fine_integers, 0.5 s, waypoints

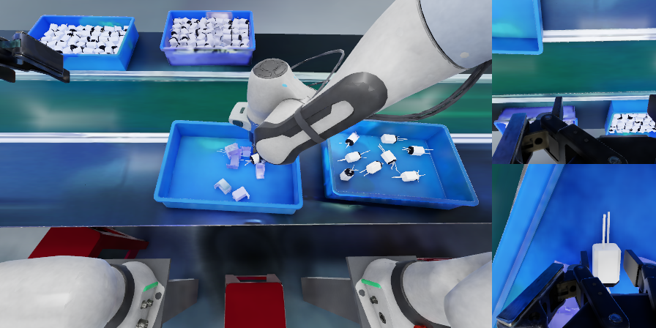R 393 -9 27, -1 -1 -100, -91 -42 1, 42. L 344 399 387, 44 2 -90, -1 100 2, 88. Camera 35 52 655, 46 -2 -89, -1 -100 2
39322,-887,2722,26352,-16851,27,4200,34383,39938,38666,-72,26868,249,8763

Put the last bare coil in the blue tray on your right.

39426,-868,1770,26558,-16802,-122,4177,34384,39939,38667,-72,26866,250,8776
